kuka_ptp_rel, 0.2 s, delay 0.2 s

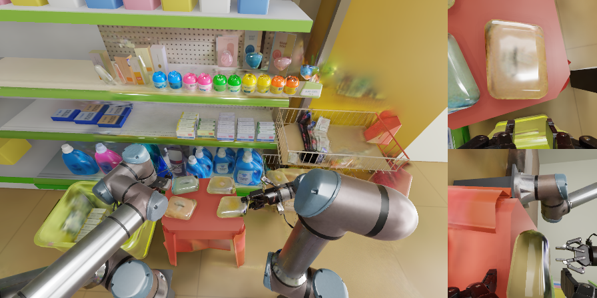R joints 71 -80 130 -73 -34 -69, 330 -58 478, -22 95 -23, -5 22 97, 77. L joints 64 -121 132 -101 -91 -105, 297 323 535, 0 0 -100, -98 18 0, 40. Camera -124 36 1320, 69 1 -72, 3 -100 2

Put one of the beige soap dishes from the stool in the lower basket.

R: GRIP(37.6)
L: GRIP(40.0)
